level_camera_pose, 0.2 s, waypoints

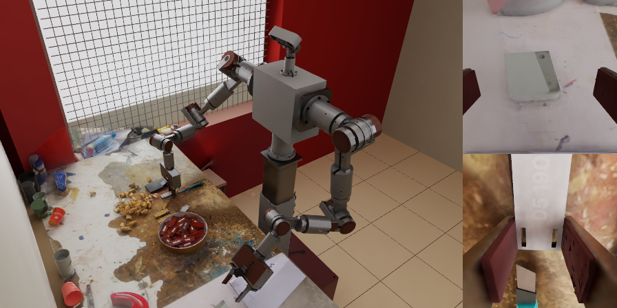R -320 1299 1538, -1 100 0, -56 0 83, 29. L 4 1186 843, -61 69 -39, -53 2 85, 84. Base. Camera 1316, 0 56 83, 100 0 0
R420825634499600500444500583029 L501796461439569461447502585084 B500500500

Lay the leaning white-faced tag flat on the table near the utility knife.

R420825634499600500444500583042 L501796461439569460447502585084
